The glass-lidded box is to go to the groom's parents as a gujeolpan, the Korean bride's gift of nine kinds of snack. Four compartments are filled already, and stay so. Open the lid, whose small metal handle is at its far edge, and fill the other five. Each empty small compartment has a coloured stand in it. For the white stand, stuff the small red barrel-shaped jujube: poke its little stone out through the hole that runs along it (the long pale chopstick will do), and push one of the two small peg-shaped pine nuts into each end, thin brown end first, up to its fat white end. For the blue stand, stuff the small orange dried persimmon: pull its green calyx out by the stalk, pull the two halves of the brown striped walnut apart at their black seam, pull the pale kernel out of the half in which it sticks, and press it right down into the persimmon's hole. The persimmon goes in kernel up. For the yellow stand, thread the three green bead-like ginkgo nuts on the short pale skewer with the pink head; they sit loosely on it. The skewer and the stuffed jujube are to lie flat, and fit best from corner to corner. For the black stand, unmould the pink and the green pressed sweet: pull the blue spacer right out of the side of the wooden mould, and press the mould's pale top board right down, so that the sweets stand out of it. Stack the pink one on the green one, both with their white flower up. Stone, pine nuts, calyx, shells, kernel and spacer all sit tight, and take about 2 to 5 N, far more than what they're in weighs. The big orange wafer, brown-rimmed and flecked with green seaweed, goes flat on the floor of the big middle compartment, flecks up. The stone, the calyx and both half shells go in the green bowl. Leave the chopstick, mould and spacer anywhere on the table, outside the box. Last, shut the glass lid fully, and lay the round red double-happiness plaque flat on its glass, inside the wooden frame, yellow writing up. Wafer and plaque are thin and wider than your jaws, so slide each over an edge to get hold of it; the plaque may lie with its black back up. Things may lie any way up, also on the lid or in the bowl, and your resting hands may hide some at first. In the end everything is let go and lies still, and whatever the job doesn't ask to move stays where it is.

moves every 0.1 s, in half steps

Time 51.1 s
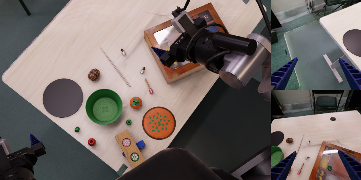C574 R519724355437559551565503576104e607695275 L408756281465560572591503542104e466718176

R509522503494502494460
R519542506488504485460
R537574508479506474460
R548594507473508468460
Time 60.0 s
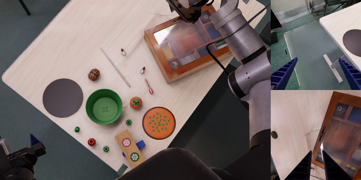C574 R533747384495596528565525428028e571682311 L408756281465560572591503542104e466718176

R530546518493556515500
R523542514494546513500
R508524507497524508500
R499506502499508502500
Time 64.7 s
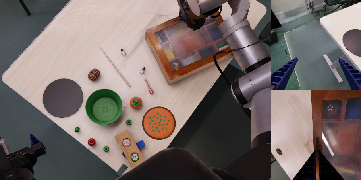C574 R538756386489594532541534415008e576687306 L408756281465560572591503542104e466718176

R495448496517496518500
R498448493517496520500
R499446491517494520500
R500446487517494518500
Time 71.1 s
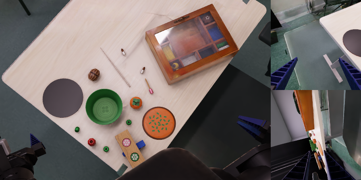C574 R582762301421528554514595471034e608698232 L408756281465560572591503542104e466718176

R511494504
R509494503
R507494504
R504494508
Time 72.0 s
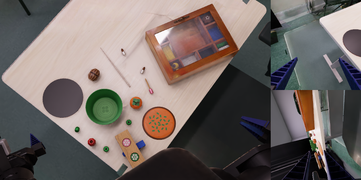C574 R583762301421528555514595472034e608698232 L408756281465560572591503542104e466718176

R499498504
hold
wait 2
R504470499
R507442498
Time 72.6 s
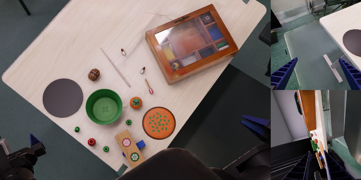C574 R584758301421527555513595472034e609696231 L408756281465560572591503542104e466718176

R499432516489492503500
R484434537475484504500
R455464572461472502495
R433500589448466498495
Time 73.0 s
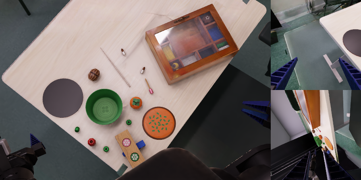C574 R579748311414536537516586452032e616690240 L408756281465560572591503542104e466718176

R421516606444466486495
R422520609445468475495
R424520614456476462495
R427520619463482452500
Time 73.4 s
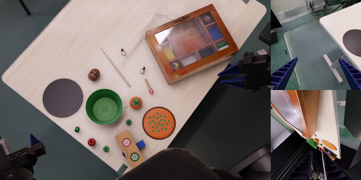C574 R565752331419558505539561431025e617686272 L408756281465560572591503542104e466718176

R431518620475494448500
R435514628485504442500
R439510627498514442500
R439500634508520444500
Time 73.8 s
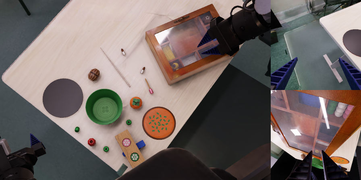C574 R552756356448586498555531422025e601679299 L408756281465560572591503542104e466718176

R441494628518528447500
R437486627525534451500
R447486596525530464500
R455486572523524476500
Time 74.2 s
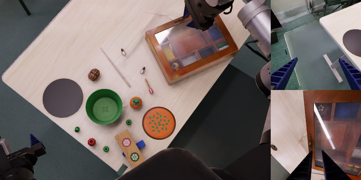C574 R541754382485597521543526413025e583674311 L408756281465560572591503542104e466718176

R482494536513512487500
R489496509
R504500501
R504500501
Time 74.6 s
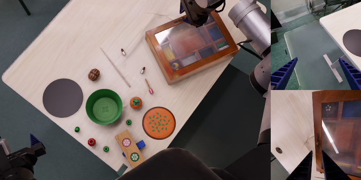C574 R539753385488596525541527413025e580674312 L408756281465560572591503542104e466718176

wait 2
R501512503
R499520504499500497500
R496522501
R495514503
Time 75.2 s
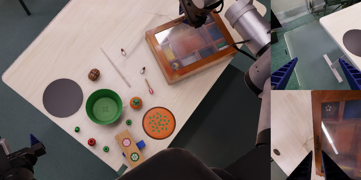C574 R539757385489596524542526413025e577675313 L408756281465560572591503542104e466718176

R497512503
R497512503
R497512503
R499512502
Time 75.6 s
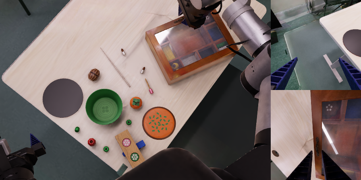C574 R538759386489596524542526413025e575676313 L408756281465560572591503542104e466718176

R497512503
R499508502500500500495
R497502501500500500495
R500500500500500500495
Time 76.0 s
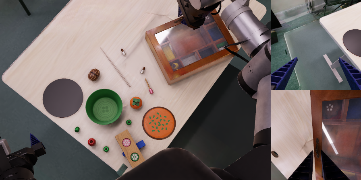C574 R538760386490596524542526413020e574676313 L408756281465560572591503542104e466718176

R500500500500500500495
R498500499500500500495
R498500499500500500495
R498500499500500500495
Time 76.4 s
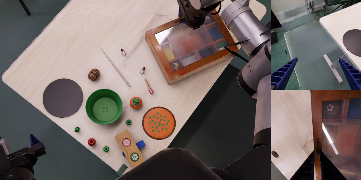C574 R538760386490596524541526413013e574676313 L408756281465560572591503542104e466718176

R500500500500500500495
R500500500500500500495
R500500500500500500495
R500500500500500500495
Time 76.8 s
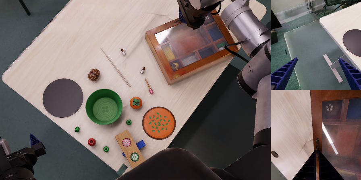C574 R538760386490596524541526413008e574676313 L408756281465560572591503542104e466718176

R500500500500500500495
R500500500500500500495
R500500500500500500508
hold
hold
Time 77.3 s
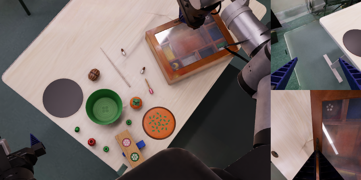C574 R538760386490596524541526413008e574676313 L408756281465560572591503542104e466718176

hold
R501486498504498508500
R499470496508496515500
R503460492510494520500
R503458492510494522500
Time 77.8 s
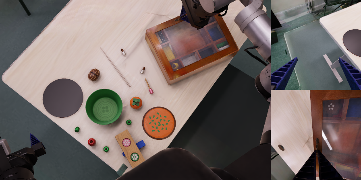C574 R538755385479593529541535416008e585676309 L408756281465560572591503542104e466718176

R504456489511492523500
R504456487511492523500
R505456485511492523500
R506456483511492525500
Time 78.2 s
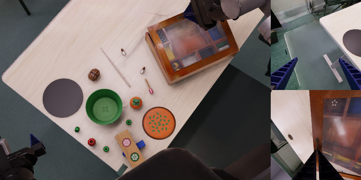C574 R539746383462586534538549421007e599675303 L408756281465560572591503542104e466718176

R508458482511492523500
R511460480511492523500
R514462477512490521500
R516462478512490521500
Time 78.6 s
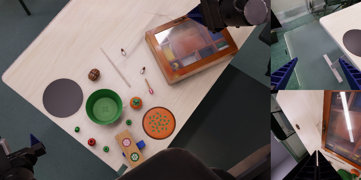C574 R541738378446575538535561429006e608675295 L408756281465560572591503542104e466718176

R514462475513492519500
R515466473513494517500
R514468471516494516500
R516468470516494516500
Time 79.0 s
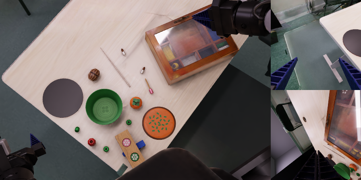C574 R543731373435563542531572438006e615678285 L408756281465560572591503542104e466718176

R517470468514494515500
R517472468515494513500
R518474466516494514500
R518476466518494514500
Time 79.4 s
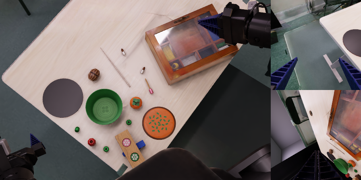C574 R546725366427551546526582449006e617683274 L408756281465560572591503542104e466718176

R518478464520494515500
R518480464522494516500
R521484463522494516500
R521484463524494516508
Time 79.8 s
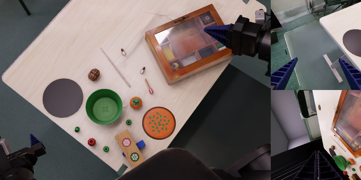C574 R550721358420535549519592465005e616691263 L408756281465560572591503542104e466718176

R521488463524494516500
R523490463524494516500
R523492463524498516500
R525494464525502514500
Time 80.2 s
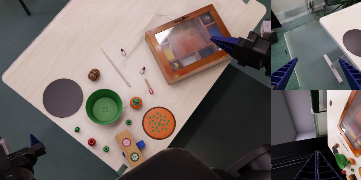C574 R553719350415516550509598484004e610699254 L408756281465560572591503542104e466718176

R523498461525502514500
R523498461525504514500
R523500461525506514508
R523502461525506513500
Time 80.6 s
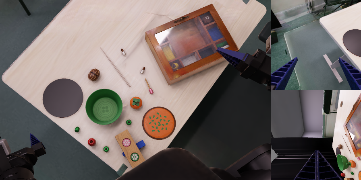C574 R557719342416498553500600503003e604704247 L408756281465560572591503542104e466718176

R516502478515504507500
R514502484512502508500
R513500479516502509500
R513506479514504509508
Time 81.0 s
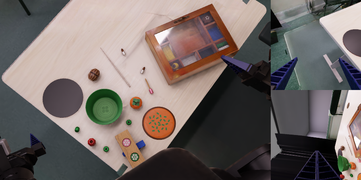C574 R560720337417488554494599514002e601707245 L408756281465560572591503542104e466718176

R508502488509502505500
R508502490507502504500
R508500490509502505500
R508502490508502507508
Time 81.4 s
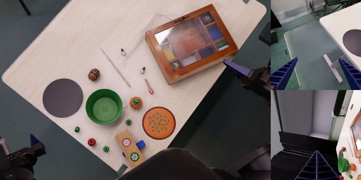C574 R561720335418482554492598520001e599708244 L408756281465560572591503542104e466718176

R507502492506502506500
R507502492507502504500
R508502490507502504500
R507502492505500504500
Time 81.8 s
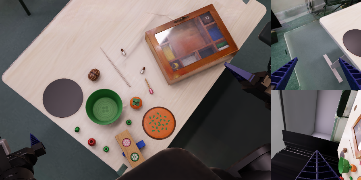C574 R562721332419477554489596525000e597709245 L408756281465560572591503542104e466718176

R503500497e508496503
Re508494501
hold
hold
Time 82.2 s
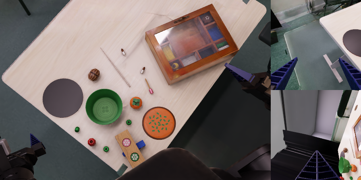C574 R562721332419476553488596525000e599708246 L408756281465560572591503542104e466718176

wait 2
R489496513488488498500
R479496527474478496500
R464498539462466487520
R455504542453460484520
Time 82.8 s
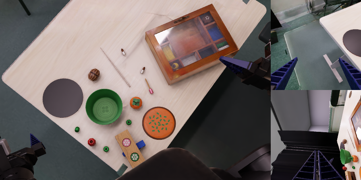C574 R559720337411488544489599506008e604705253 L408756281465560572591503542104e466718176

R454510544451462477513
R455520542450466473500
R458524543452472465500
R463530542452476459500
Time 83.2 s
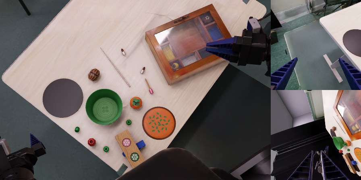C574 R549724347404522517516593466020e609692277 L408756281465560572591503542104e466718176

R469538544456484454500
R472542548457488450500
R477548551463498446500
R479548558471506442500
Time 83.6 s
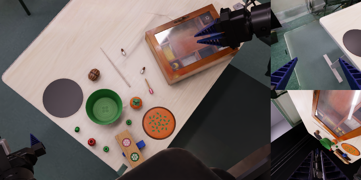C574 R544734357419559501548566443020e602680297 L408756281465560572591503542104e466718176

R482552559478514440500
R485550565484520440500
R489550566492528442500
R489548570499534445500
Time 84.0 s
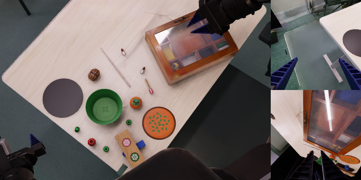C574 R542745370452588505557535426020e592674308 L408756281465560572591503542104e466718176

R490544568509536448500
R486540567514540452500
R486534554514534463500
R484530543514528471500
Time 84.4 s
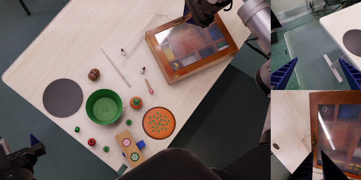C574 R541753383486597522544526414020e582673312 L408756281465560572591503542104e466718176

R492516523508516484500
R494506504
R504500501
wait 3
R499512502500500500495
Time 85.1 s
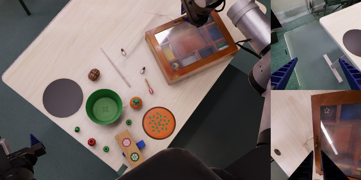C574 R540754385491597524542526413020e579673313 L408756281465560572591503542104e466718176

R499520504500500500495
R495522503
R497512503
R497510503
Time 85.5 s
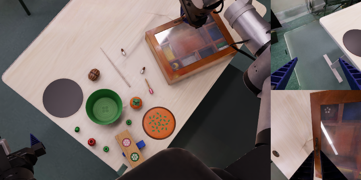C574 R540758386491597524542526413016e576675313 L408756281465560572591503542104e466718176

R499512504
R497512501
R497512501
R497512503
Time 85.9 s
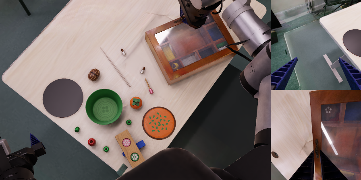C574 R539759386491597524542526413016e575675313 L408756281465560572591503542104e466718176

R497512503
R499506502500500500495
R498504499500498500495
R499502497500498500494
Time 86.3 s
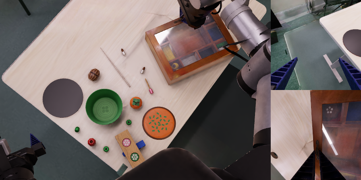C574 R539761387491597524542526413011e573676313 L408756281465560572591503542104e466718176

R498502499500500500495
R500502500500500500495
R501502498500500500495
R501502498500500500495
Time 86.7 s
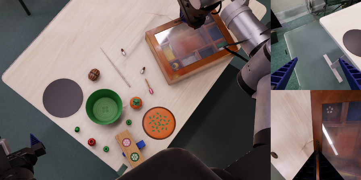C574 R539761387491597524542526413008e573676313 L408756281465560572591503542104e466718176

R501502498500500500495
R500502500500500500506
hold
hold
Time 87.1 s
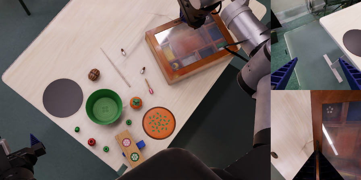C574 R539761387491597524542526413008e575676313 L408756281465560572591503542104e466718176

hold
R501488498504498508500
R501474496508498515500
R502464494511496518500
R502462494513494519500
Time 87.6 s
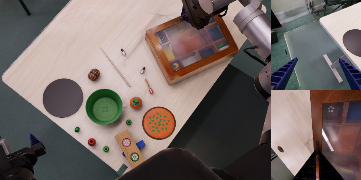C574 R539756386480594530541535416008e585676310 L408756281465560572591503542104e466718176

R503458491514494521500
R506454489514494521500
R507454485514492521500
R507454485514492521500
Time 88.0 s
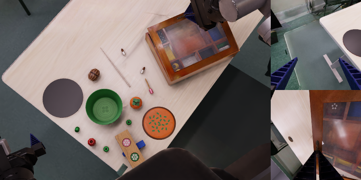C574 R540747384465586537538549422007e599675303 L408756281465560572591503542104e466718176

R508456482516492522500
R510456482516492522500
R511458478514490521500
R512458477514490521500
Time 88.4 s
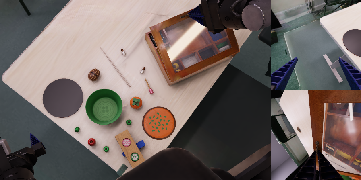C574 R542739380449575543534563431007e610674294 L408756281465560572591503542104e466718176

R513460475517492520500
R513462475517494518500
R515464473518494514500
R516466471518496514500
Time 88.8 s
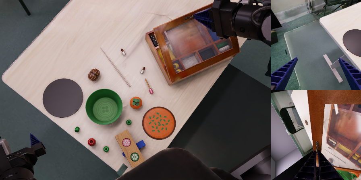C574 R545732374438562549529575441007e616677283 L408756281465560572591503542104e466718176

R516468470518496514500
R517470468516496514500
R518472466517496512500
R518474466519494513500
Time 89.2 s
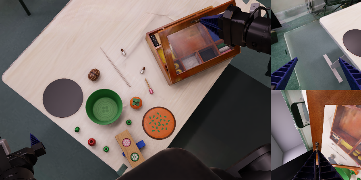C574 R548726368431549554523585453007e619683270 L408756281465560572591503542104e466718176

R518478464521494513500
R518480464520496515500
R519482462522496516500
R519486460523494514500
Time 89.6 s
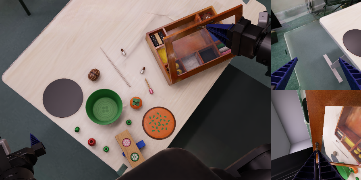C574 R551721361425532558516594469007e616692258 L408756281465560572591503542104e466718176

R522490459521494513500
R522492459521494513500
R522496459523498514500
R521498461523502512500
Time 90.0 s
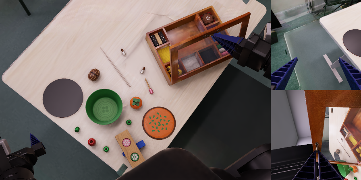C574 R555719352421513559507599487007e609700249 L408756281465560572591503542104e466718176

R522500459522504511500
R524502459522506511500
R524506459522506511500
R523508461522506511500
